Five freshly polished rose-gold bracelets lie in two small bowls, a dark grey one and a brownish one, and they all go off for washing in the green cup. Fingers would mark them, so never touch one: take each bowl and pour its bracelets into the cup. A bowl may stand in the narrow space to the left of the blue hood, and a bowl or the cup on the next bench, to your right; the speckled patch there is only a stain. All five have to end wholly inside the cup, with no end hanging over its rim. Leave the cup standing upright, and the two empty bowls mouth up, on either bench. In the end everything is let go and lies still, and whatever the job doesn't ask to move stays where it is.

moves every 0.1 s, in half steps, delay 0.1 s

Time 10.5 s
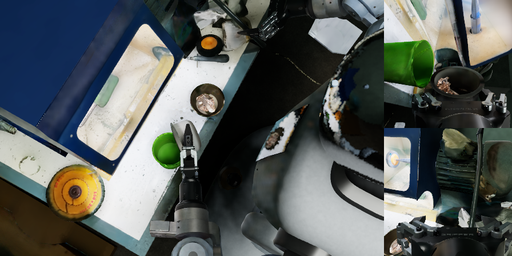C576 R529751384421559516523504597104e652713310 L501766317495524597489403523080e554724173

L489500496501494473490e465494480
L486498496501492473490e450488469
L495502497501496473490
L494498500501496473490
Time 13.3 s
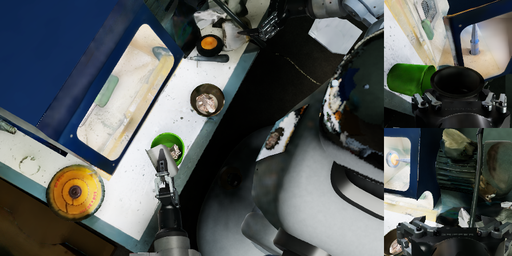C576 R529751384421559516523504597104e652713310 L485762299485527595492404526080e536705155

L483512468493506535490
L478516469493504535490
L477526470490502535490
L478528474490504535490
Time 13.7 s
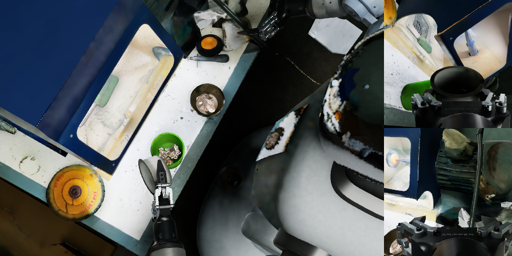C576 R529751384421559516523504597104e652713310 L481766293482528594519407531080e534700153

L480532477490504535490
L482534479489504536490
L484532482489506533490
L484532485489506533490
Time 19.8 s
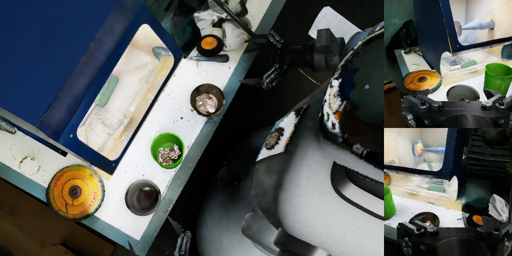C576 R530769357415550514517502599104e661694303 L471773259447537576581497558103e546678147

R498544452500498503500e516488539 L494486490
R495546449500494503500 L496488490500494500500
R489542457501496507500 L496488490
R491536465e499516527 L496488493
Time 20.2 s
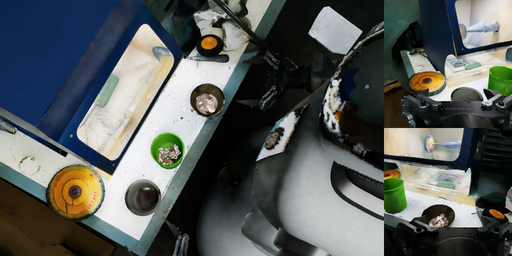C576 R528778347412546512514501599104e661695306 L470770257444537574579498561103e548675146

R492530475500498503500e503512540 L495490494500496500500
R488524476500494506500 L499492496
R490524482500496506500 L499494496
R493520485 L498494494
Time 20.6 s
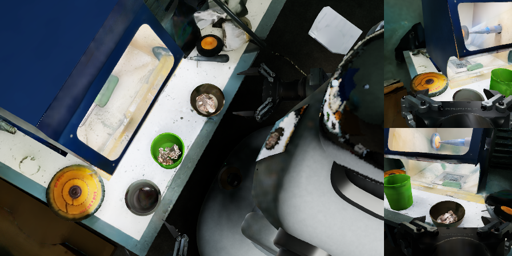C576 R526783343410543511512502599104e661698310 L470769256443537574579498562103e548674146

R495512491e500506524 L497496497
R493508495501498504500e501508531 L499498498500498500500
R490508495 L500498500
R492512497500498503500 L499496498
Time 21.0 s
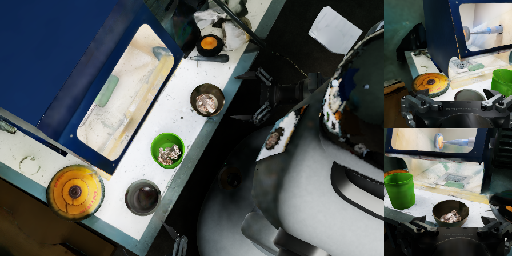C576 R525785342410542509511502599104e660700313 L469768256442537573578498563103e549673146

R490510498501498504500 L500496497
R490510498 L499498496
R492508497501498502500e497510518 L500498497500498500500
R495504497e499504517
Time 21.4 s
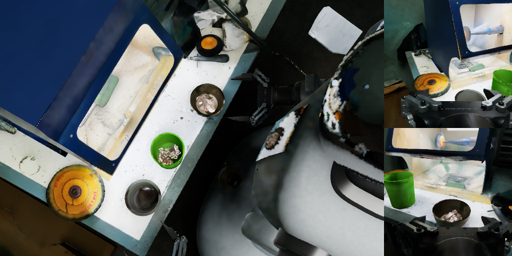C576 R523787342409540509510501599104e659703314 L469767255442537573578498563103e549673146

hold
hold
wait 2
R480516501
R460532503
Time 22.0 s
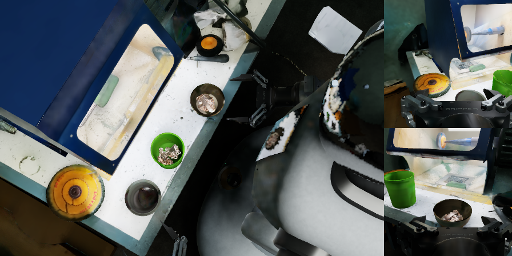C576 R521788341408539508510501600104e658705316 L469767255442537573578498563103e549672146

R470524502
R476522502
R474526501
R470522502e480530517
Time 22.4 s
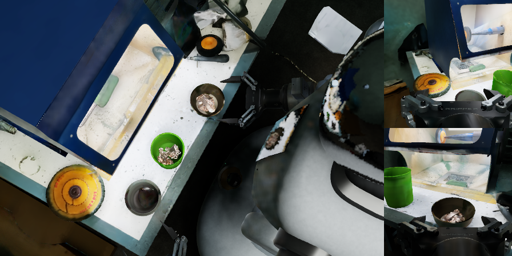C576 R515793342408539509510501600104e654712317 L469767255442537573577498563103e549672146

R477518501e486522520
R482516500
R486514499
R489510502
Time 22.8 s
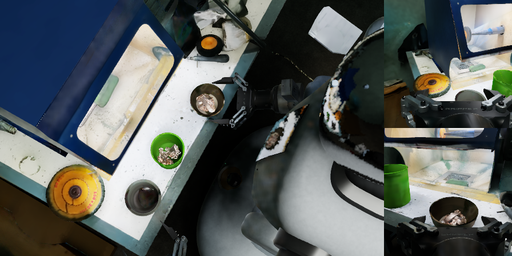C576 R511796342408539509510501600104e651716319 L469767255442537573577498563103e549672146

R493508501
R492508499
R490510498e495508515
R490508501e493508517
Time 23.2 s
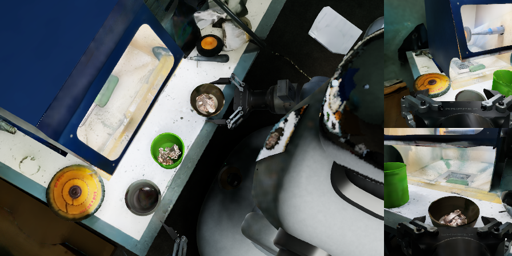C576 R509797342408539509510501599104e649718320 L469767255442537573577498563103e549672146

R494508500
R497504500500500500460
R500502500500500500460
R500502500500500500460
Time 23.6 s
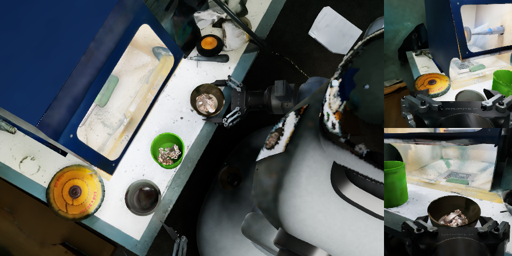C576 R508798343408539509510501600086e649719321 L469767255442537573577498563103e549672146

R499500498500500500460
R499500498500500500460
R500500500500500500460
hold
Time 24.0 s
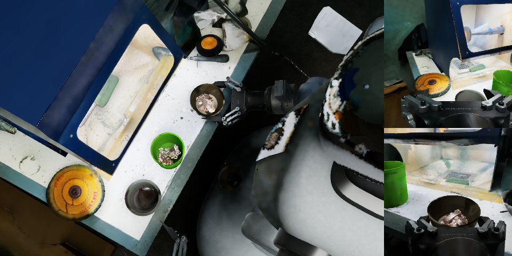C576 R508798343408539509510501600086e650718323 L469767255442537573577498563103e549672146

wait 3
R498464491498488501490
R497426484498476501490
R487398466501472504490
R479392445502474506490
R475402422500474506490
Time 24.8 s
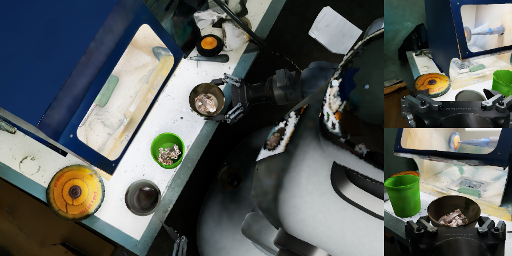C576 R506783336408539492492501600086e652714331 L469767255442537573577498563103e549672146

R474410412500474506490
R476432417500474506490
R475450429500474506490
R478464437498474504490e480522520
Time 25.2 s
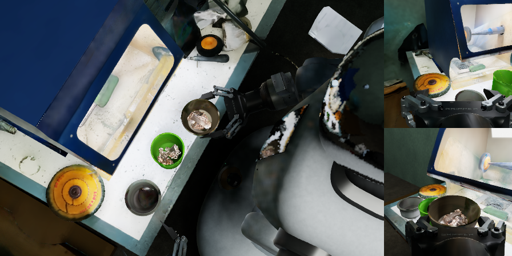C576 R502770320411537475474501596086e652714336 L469767255442537573577498563103e549672146

R479470433495474504490e475528517
R478474432494476502490
R484482445493480501490
R486486454482486494490
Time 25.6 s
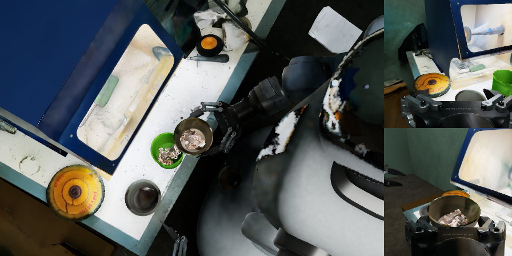C576 R498766307416535458457505590086e647719339 L469767255442537573577498563103e549672146

R488494452471490488490
R485492452468494485490
R487496458469494482490
R492494475481496490490
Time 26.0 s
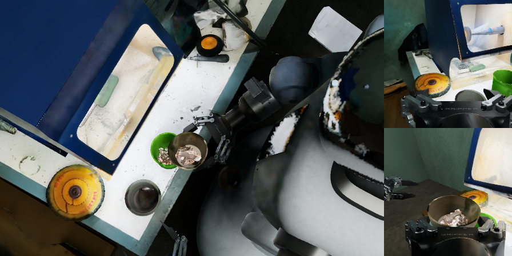C576 R496766298423534446455530584086e641725339 L469767255442537573577498563103e549672146

R493496482482498492490
R495498476477498486490
R494498478481498487490
R496496483482498489490
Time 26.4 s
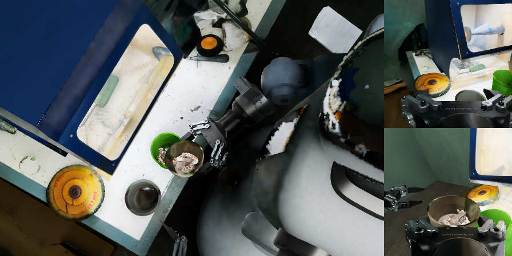C576 R495766294426533441457545579086e638729337 L469767255442537573577498563103e549672146

R496496483481498487490
R495496485482500489490
R496496490486500493490
R498498491487500491490
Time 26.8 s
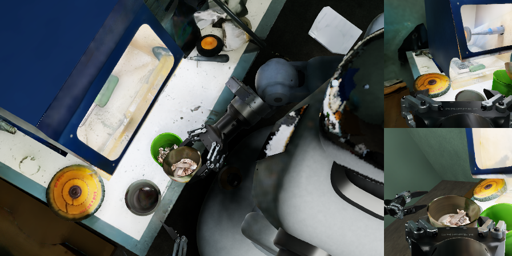C576 R494766290429532437461557572086e635731336 L469767255442537573577498563103e549672146

R496498490483500486490e488508513
R494494490480502486490e487506519
R498500494489500491490
hold
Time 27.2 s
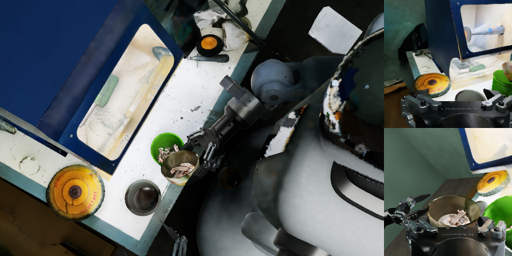C576 R494766288432531434468569565086e633732337 L469767255442537573577498563103e549672146

hold
hold
hold
hold
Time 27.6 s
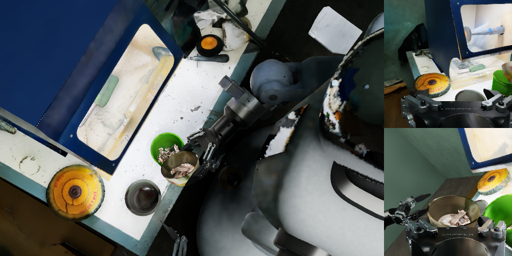C576 R494766288432531433468569565086e633732337 L469767255442537573577498563103e549672146

hold
R497496500489504491490
R494494502477510480490
R490494506473512478490e495504491
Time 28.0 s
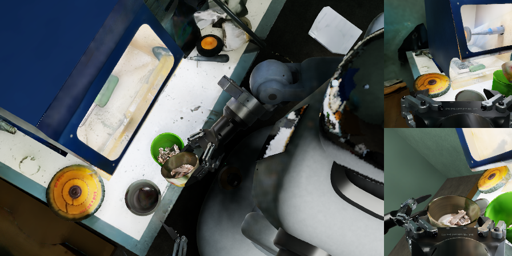C576 R493766288432530433475576560086e632733337 L469767255442537573577498563103e549672146

R491494505475510477490e494500529
R494502505476508476490
R493498504475508477490
R494502505475508477490e489494549
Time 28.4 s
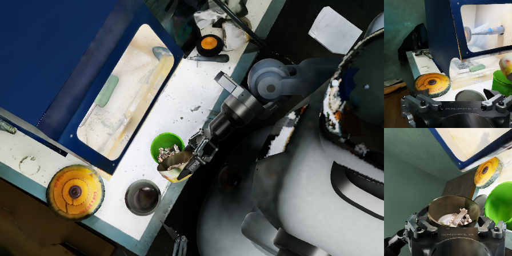C576 R492764289432528432494590544086e631733340 L469767255442537573577498563103e549672146

R492506507478508477490e490494543
R494506508479508479490
R494502508479508481490
R492502509479508481490e493498522
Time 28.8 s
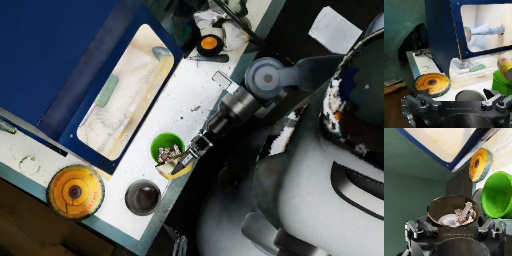C576 R491764290432527432511596527086e629733346 L469767255442537573577498563103e549672146

R492502509480506480490e491496532
R494502508481506482490
R492502509481508482490
R492504512481508482490e492494533
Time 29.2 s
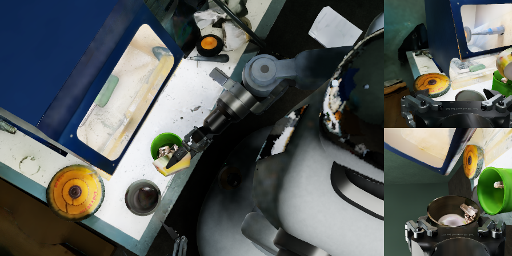C576 R489764291433527431526596511086e628732350 L469767255442537573577498563103e549672146

R494504511480506483490e488488550
R495508510481506482490
R495506510480506480490
R494502511481506482490e487488543
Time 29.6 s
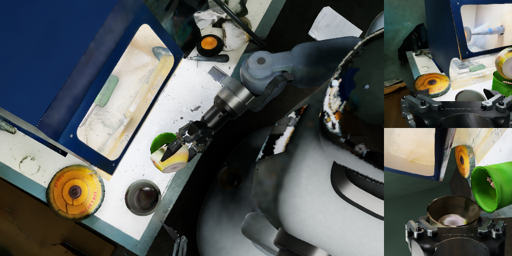C576 R489763292433525430540592495086e626731356 L469767255442537573577498563103e549672146

R490500516481508482490e483482554
R496502511481506482490
R497504508480506480490
R494504511480506480490e490492525
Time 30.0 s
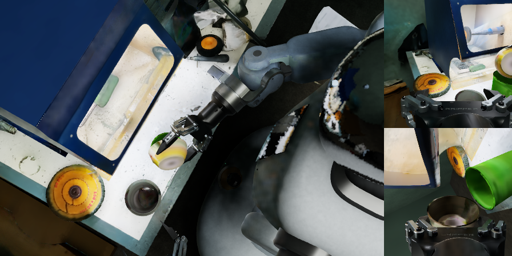C576 R487762295433523430551583479086e624729362 L469767255442537573577498563103e549672146

R493502514480506480490e489492528
R497504508490504488490
R500504503
hold
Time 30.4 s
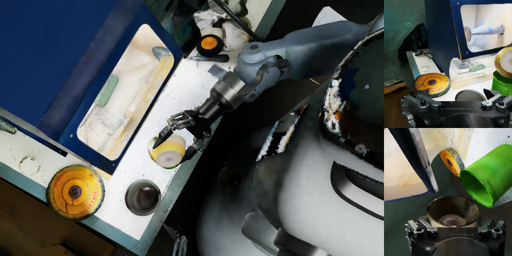C576 R486762297433523430557576470086e623728364 L469767255442537573577498563103e549672146

hold
hold
R509496513512500511490
R517488525525498520490
R522482531528498523490
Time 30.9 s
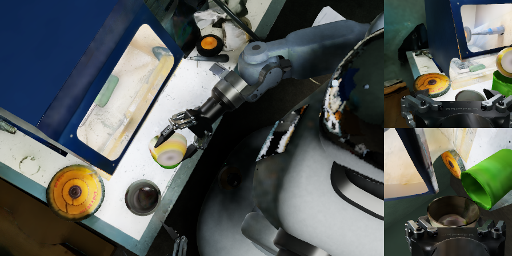C576 R488762299431525432552582478086e625726366 L469767255442537573577498563103e549672146

R519480531528498523490e524456537
R522486531527498522490e521450543
R522488531528498523490
R522494531530498522490
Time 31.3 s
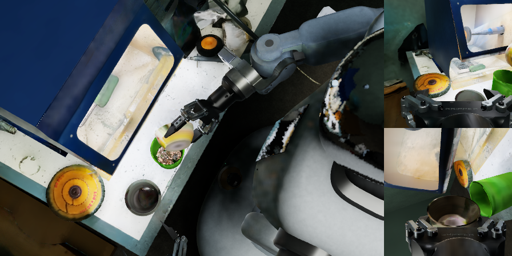C576 R492760306428527436537593498086e630717372 L469767255442537573577498563103e549672146

R519496534531498521490
R516502537530498519490e512456532
R516506537528498520490e508458530
R516516531530496519490
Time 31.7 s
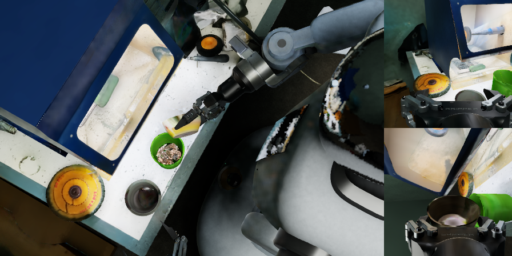C576 R495761314424529442521596520086e633710376 L469767255442537573577498563103e549672146

R515524529531498518490
R509528532531498518490
R508530530531496518490
R506534529531498518490
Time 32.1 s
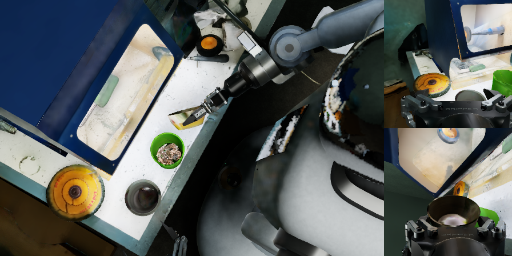C576 R497766320421532447507590543086e635706378 L469767255442537573577498563103e549672146

R508536525530498516490
R507538520532496515490
R504536520532496515490
R503534519532496515490
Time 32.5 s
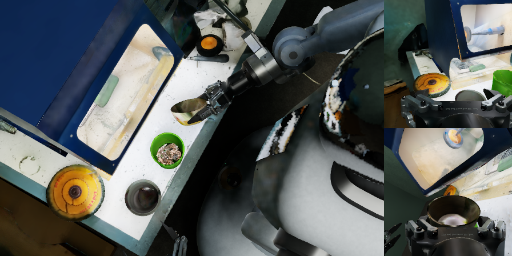C576 R498774325419534453495577564086e635706378 L469767255442537573577498563103e549672146

R503532519532496515490e504512486
R502530517532496515490e505512485
R502532517533496514490
R500532516535496512490
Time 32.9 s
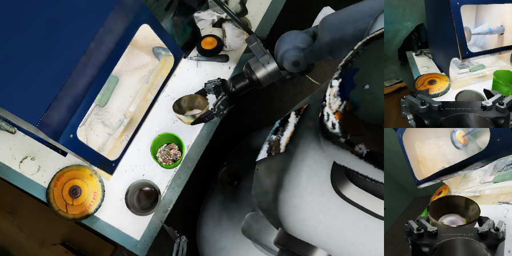C576 R499780329416536458485558580086e635708376 L469767255442537573577498563103e549672146

R500530513533496514490
R499526514533496514490
R499528514533496511490
R498524510533494511490
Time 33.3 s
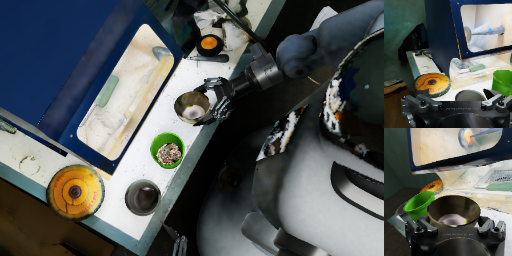C576 R499786332414538465477533591086e635709375 L469767255442537573577498563103e549672146

R498524510535494512490
R498522510535494512490e503512485
R499522508533496511490
R501522510521502506490
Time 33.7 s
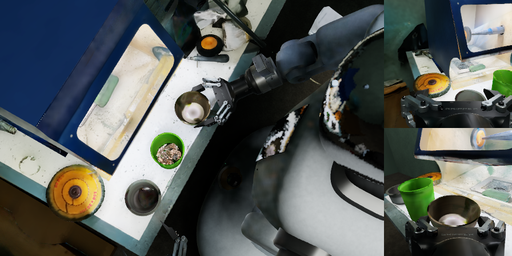C576 R498790334413538470470506595086e635712373 L469767255442537573577498563103e549672146

R499524508510508502490
R501520504506506500490
R503518500503508500490
R500516503501510502490
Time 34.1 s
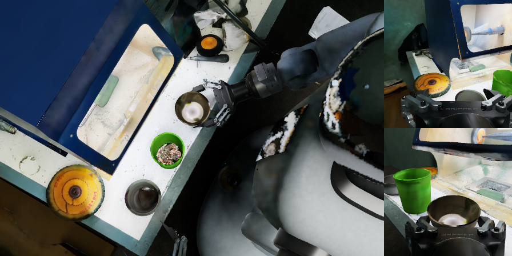C576 R498794336411539477475500597086e636714370 L469767255442537573577498563103e549672146

R502516499497508500490
R501512502500508500490
R500512503500508500490
R502514499500508500490
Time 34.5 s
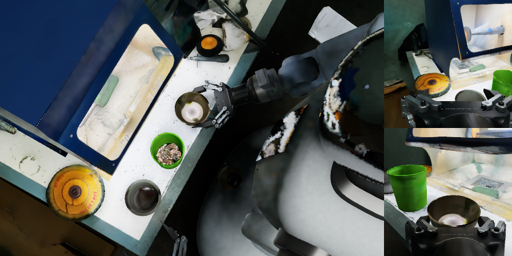C576 R498796335410539482481501598086e636716366 L469767255442537573577498563103e549672146

R501510502500508500490
R503504497
hold
hold
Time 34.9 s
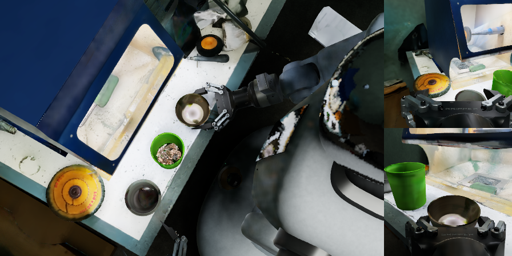C576 R498798335409539485484501599086e637717365 L469767255442537573577498563103e549672146

hold
R498500501500500500518
R500500500500500500518
R500500500500500500516
R500500500500500500506
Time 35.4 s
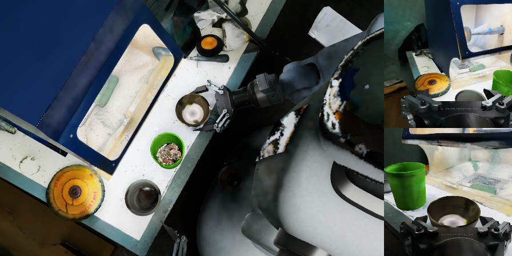C576 R498798335409539485484501599102e637717365 L469767255442537573577498563103e549672146

hold
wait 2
R522474504
R543448510
R560428511
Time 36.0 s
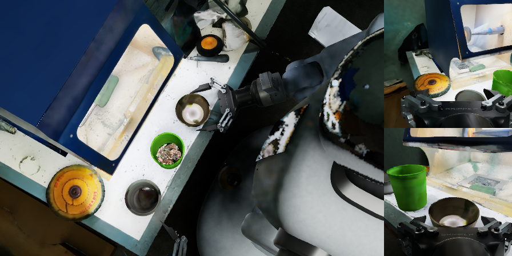C576 R503793336409539485484501599103e639710368 L469767255442537573577498563103e549672146

R563418509
R558426506
R549434502e517412535
R527464501e510450515
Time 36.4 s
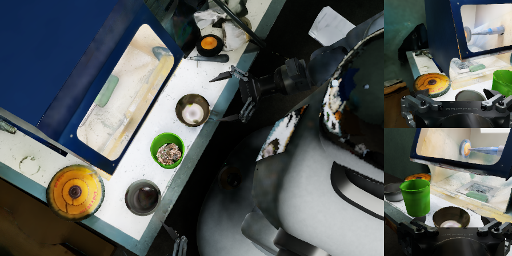C576 R515778339409539485484501599103e644694376 L469767255442537573577498563103e549672146

R509488498
hold
hold
hold
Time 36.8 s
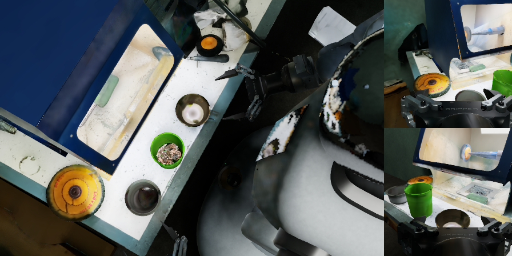C576 R516777338409539485484501599103e645690377 L469767255442537573577498563103e549672146

hold
hold
hold
hold
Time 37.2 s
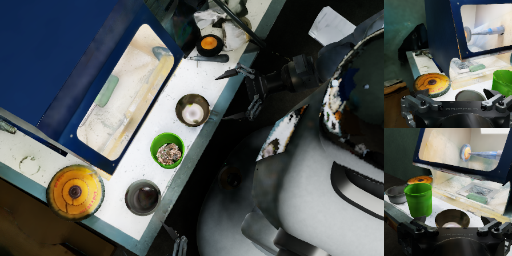C576 R516777338409539485484501599103e645690377 L469767255442537573577498563103e549672146

hold
hold
hold
hold
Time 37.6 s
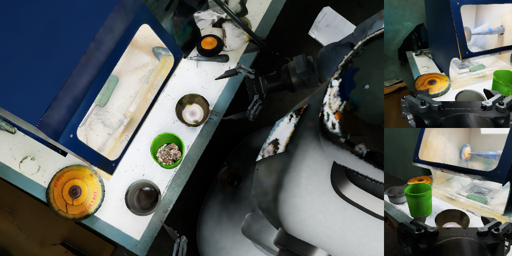C576 R516777338409539485484501599103e645690377 L469767255442537573577498563103e549672146

hold
hold
hold
hold
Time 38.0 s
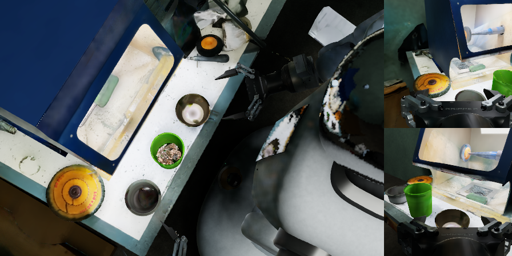C576 R516777338409539485484501599103e645690377 L469767255442537573577498563103e549672146

done
